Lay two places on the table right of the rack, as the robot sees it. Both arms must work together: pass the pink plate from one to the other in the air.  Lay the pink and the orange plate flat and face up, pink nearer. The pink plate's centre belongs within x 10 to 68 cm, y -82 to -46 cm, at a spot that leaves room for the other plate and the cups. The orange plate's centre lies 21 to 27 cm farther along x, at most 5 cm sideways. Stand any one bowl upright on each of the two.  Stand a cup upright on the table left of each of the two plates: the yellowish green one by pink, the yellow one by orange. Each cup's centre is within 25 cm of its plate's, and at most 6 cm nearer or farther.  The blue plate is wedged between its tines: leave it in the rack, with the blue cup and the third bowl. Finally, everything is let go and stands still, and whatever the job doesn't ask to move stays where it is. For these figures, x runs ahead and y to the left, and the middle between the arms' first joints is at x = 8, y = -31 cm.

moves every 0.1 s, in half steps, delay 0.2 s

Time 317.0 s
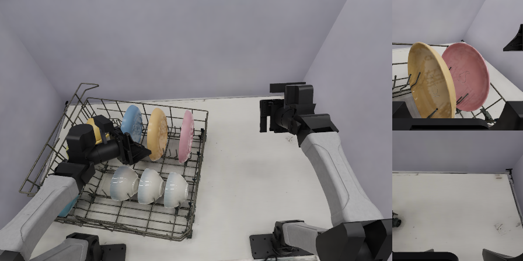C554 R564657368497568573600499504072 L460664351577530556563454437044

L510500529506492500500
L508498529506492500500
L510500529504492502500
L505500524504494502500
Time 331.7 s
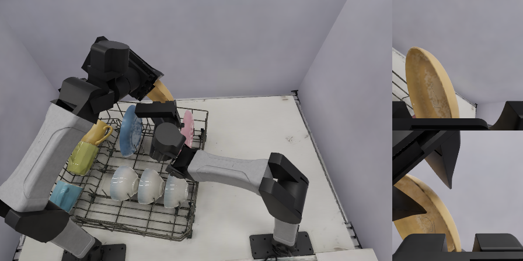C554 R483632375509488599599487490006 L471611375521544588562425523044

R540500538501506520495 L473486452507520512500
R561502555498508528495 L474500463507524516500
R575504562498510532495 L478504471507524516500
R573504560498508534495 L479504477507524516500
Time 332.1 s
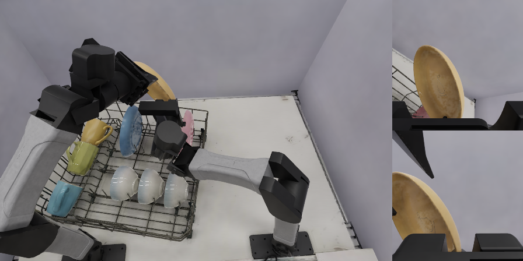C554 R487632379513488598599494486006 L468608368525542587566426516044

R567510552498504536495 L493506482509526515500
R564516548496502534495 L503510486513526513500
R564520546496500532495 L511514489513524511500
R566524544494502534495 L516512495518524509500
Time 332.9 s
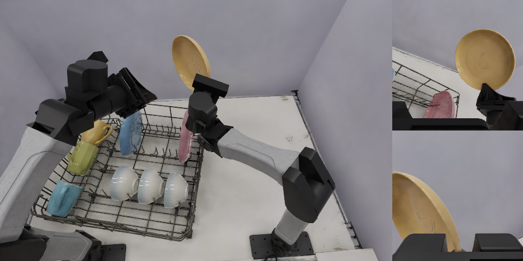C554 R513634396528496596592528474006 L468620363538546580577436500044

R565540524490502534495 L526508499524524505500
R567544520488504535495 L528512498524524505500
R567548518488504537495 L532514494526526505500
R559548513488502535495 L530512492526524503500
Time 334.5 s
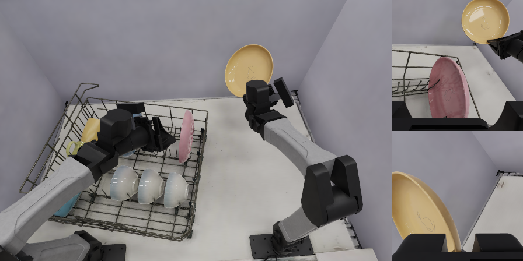C554 R554658404536536586549571449006 L479654352564542565576452456044

R535568486480510535495 L515512479524522501500
R533574484480510541495 L515506481526522499500
R535590482475512547495 L513502481524522499500
R541604478471516549495 L509502482522520499500
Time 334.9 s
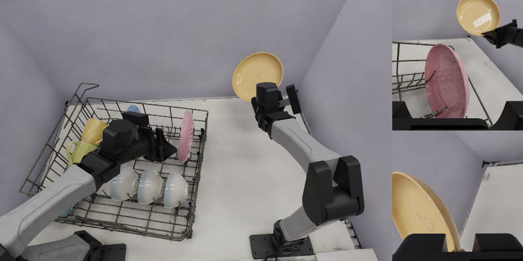C554 R560664404533546582533576444006 L480661348569540560572456446044

R537612476469516550495 L510488493518514499500
R527614475469514552495 L508480498518508497500
R511592477474508539495 L508476502516506497500
R507584476476508537495 L508476504514504495500
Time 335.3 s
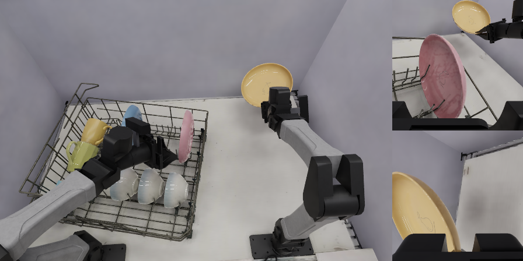C554 R569675401528561574511575435006 L480664345573539557569459440044

R505572480480508535495 L506480504512504497500
R509572480480510535495 L506482502510504497500
R509564482481508525495 L504486502508502498500
R507560480481508523495 L504490500506502498500
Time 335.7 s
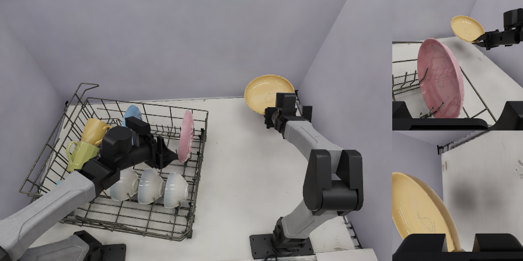C554 R571683400521569569496571430006 L481662346574536557568461438044

R501554482483506521495 L502496500
R503554482483506521495
R505556480483506519495
R505554480483504517495
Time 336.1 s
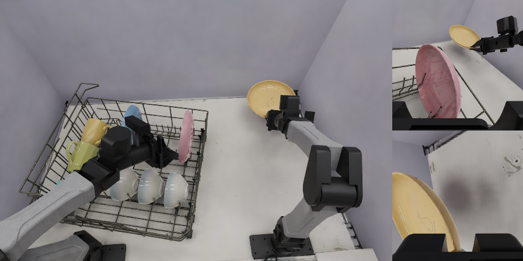C554 R572686399517573566488568428006 L481661346575534557567462436044

R503552480483504515495
R503550480483504515495
R503550480485506515495
R503546482485504513495
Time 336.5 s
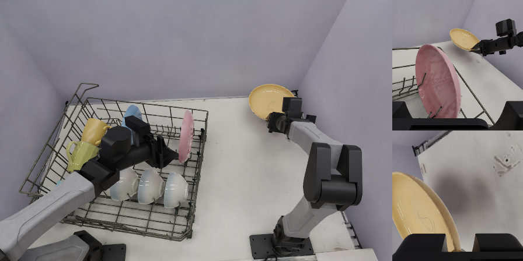C554 R573689398514575564482566427006 L481661346575534557567462436044

R501542484485504509495
R499534488488502507495
R499530488490502505495
R499530488490502505495
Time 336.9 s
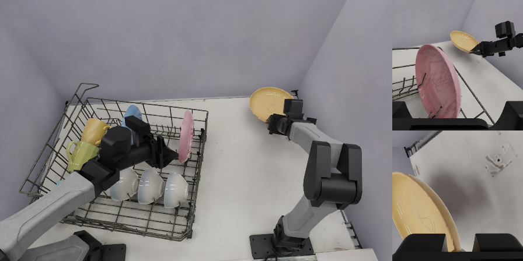C554 R574691397512577563479564426006 L481661346575534557567462436044

R501530488490502505495
R501528488490500503495
R501522488492500504495
R500512492
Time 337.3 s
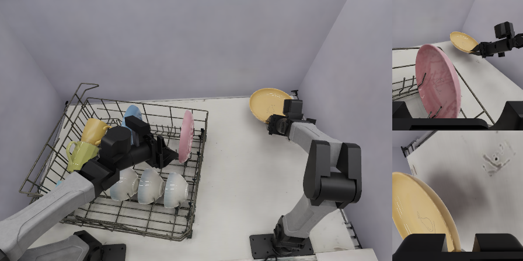C554 R573693397511579561478562424006 L481661346575534557567462436044

hold
hold
hold
hold
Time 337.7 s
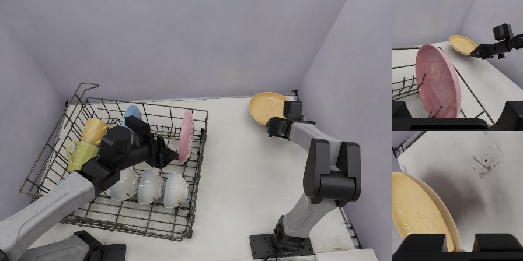C554 R573695395510580559477559423006 L481661346575534557567462436044

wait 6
R500508502 L508504504
R500520502 L517508511
R500538502 L527512519
R500548502 L537512528
R502532506 L529498528
R501518510 L528484532506494494500
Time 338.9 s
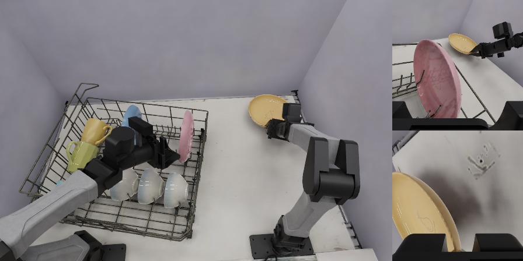C554 R573701394510582557477558421006 L484665346575538554566461436044

R503502516510500499495 L530474536510494493500
R503496518510500499495 L528470534510494493500
R501502512508500498495 L528474534510494493500
R500506508 L526474533510494493500
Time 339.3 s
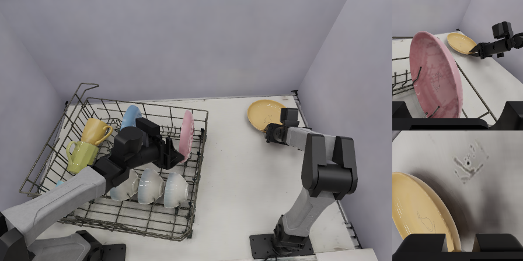C554 R573705394510582557477558422006 L487668347575539554566461436044

R500508506 L528474536508494492500
R500506508 L522472531508496494500
R500500508 L520472529508496494500
R500494508 L522472529508496494500
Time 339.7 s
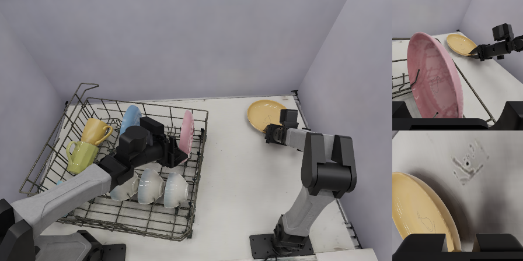C554 R573707394510581557477558422006 L489669349575539554567461436044

R500492508 L524476529508496494500
R500494506 L524480529508496494500
R500494506 L521478525508496494500
R500494506 L517474523508494494500
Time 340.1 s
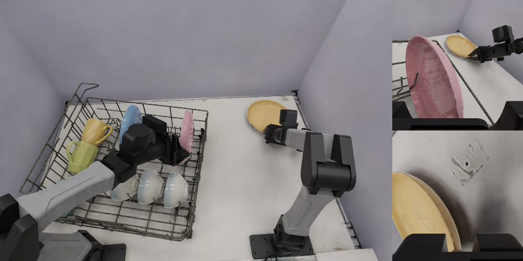C554 R573707395510581558477558422006 L491669351575538554566461436044

R500496504 L515470521508494494500
R500496504 L513470521508496492500
L513470521508496492500
L511472521508496494500
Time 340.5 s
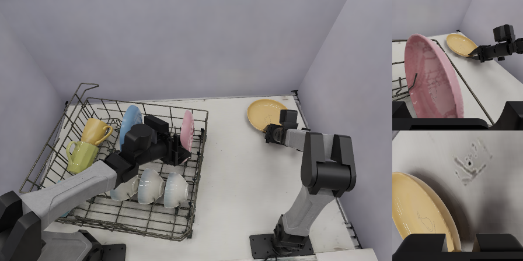C554 R574706395510580559477560423006 L491669351575538555567461436044

L509476519506496494500
L505484512504496496500
L504496504
hold
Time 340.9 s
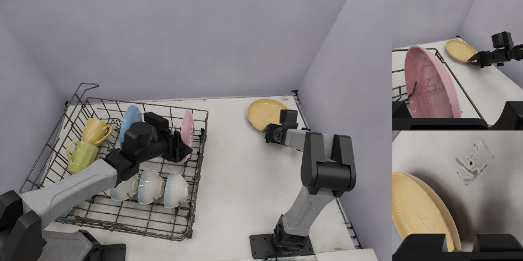C554 R574706396510580559477560423006 L493665354575534557567462436044

L500504498
L498504500
hold
hold
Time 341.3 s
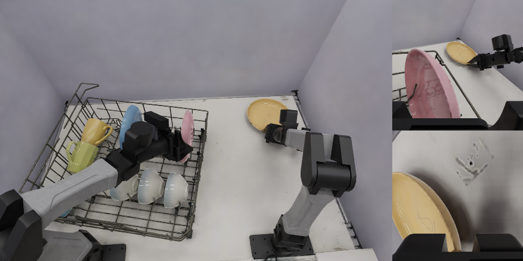C554 R574706396510580559477560423006 L493666354574534558567462436044

R500496498500500500520 L498502498500502502460
R500494500500500500520 L498502500500502502460
R500494500500500500519 L498502500500502502471
R500494498 L498504498500500502492
R500494498 L500502498500502500492
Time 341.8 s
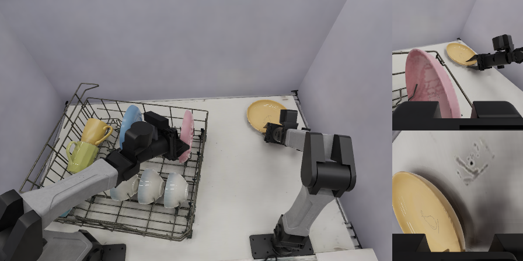C554 R574706396510580559477560423027 L493666354574534558567462437008

R498496498 L500502498500502500492
R498496498
R500496498 L502502496
R500496498 L502502496
R500496498
R500496498
R500496498
hold
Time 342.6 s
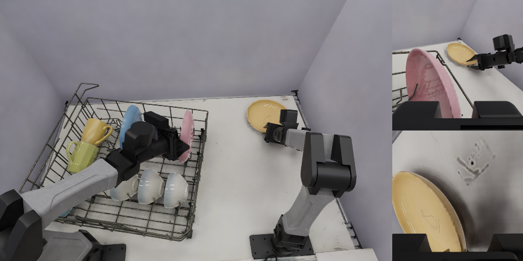C554 R574706396510580560477560423025 L493666354574534558567462437008

hold
hold
hold
hold
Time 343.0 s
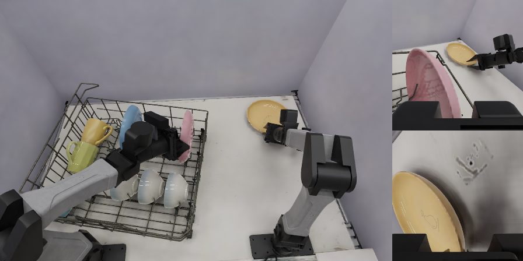C554 R574706395510580559477560423025 L493666354574534558567462437008

hold
R498488496500500500515 L496498500498500494492
R499480490500500500515 L490496499499500488492
R497468478500500500508 L484490499495502478492
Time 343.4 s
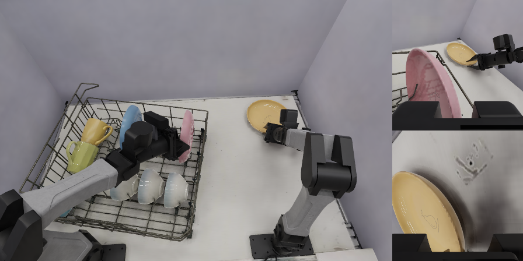C554 R574705395510580559477560423032 L493666354574534558567462437008

R496460472 L478484501494500468492
R495460474500498496500 L476478501492498462492
R495466478499498490500 L478472501494498460492
R496464494501496480500 L482462499494498460492
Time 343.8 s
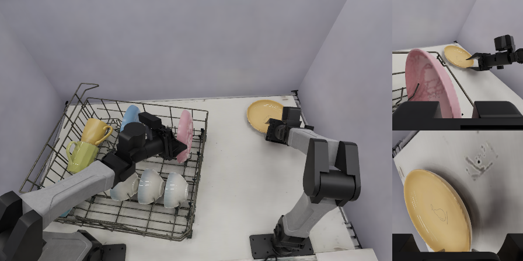C554 R573696394511577562477563426039 L489665354578526556562453436008

R495454510506492470500 L484450499494498460492
R497456516508492472500 L492450498496500466492
R499440526512492467500 L494430498498500470492
R502430530514492461500 L494416498499500474492
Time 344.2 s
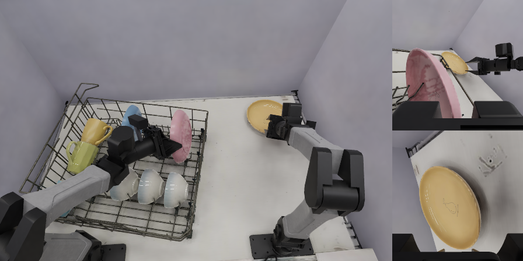C554 R572688395516574566485568428039 L486664355581517556555442439008

R494418534516490455500 L494394502501496478492
R490408532519490451500 L492374508503494480492
R487404525519492451500 L487358523501484482492
R487404519519494449500 L480354535497476484492
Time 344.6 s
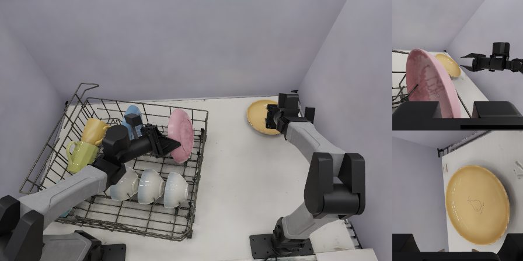C554 R570675401525563574501576435039 L486657354583513555549437441008

R483404513519494449500 L468358544489464485492
R479400509519496447500 L453366552481452489492
R472396502521496447500 L445388559472444490492
R466388498523498447500 L443408561468442492492
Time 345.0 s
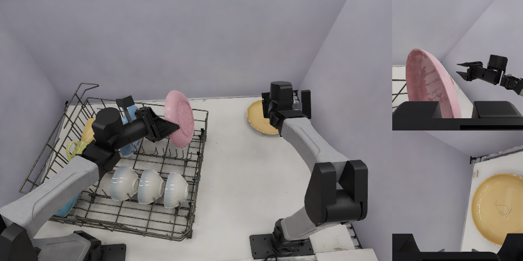C554 R565660403533549581522579443039 L484637360579509561550433445008

R467396488523500451500 L449436557466444494492
R471404484521502453500 L457464558464446496492
R477420483518502459500 L463486552464452496492
R475426479514504461500 L467494546466454498492
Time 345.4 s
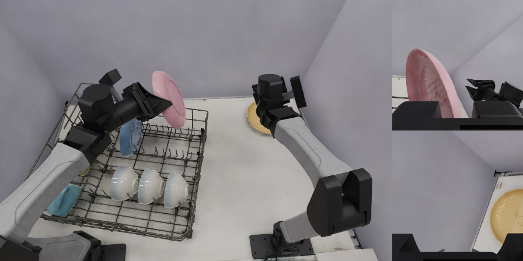C554 R556644401538531587543578453039 L479622368565514575558427464008

R469428472514504463500 L470488542470456496492
R464428468514502463500 L474478539474456497492
R460432460514502465500 L480474535478458497492
R460438454514504465500 L482476533478456497492
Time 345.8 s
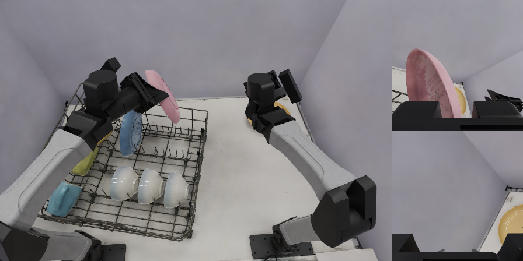C554 R549634396540519590557571459039 L477623374551528581564424486008

R461446452512504465500 L482480531478456497492
R459462448508504464500 L481484525480458497492
R459480444504504462500 L481486519482458499492
R459494442500504462500 L479486513486460499492
